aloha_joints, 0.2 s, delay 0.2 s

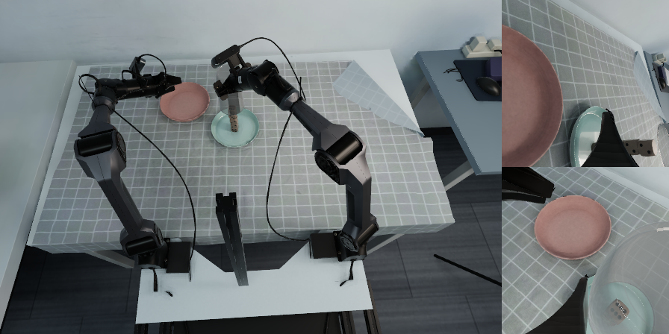R joints 37 113 -114 -1 46 0, 446 50 262, 59 43 -68, 61 -79 2, 80. L joints 16 119 -94 -71 64 40, 515 241 192, 50 -74 -45, -20 -60 77, 49. Camera -196 -7 937, 46 0 -89, -4 -100 -2
[0.274, 2.076, -1.638, -1.238, 1.125, 0.705, 0.49, 0.654, 1.980, -1.985, -0.022, 0.807, -0.007, 0.80]

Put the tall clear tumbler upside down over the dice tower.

[0.274, 2.076, -1.638, -1.238, 1.125, 0.705, 0.50, 0.636, 1.969, -1.994, 0.007, 0.810, -0.032, 0.39]
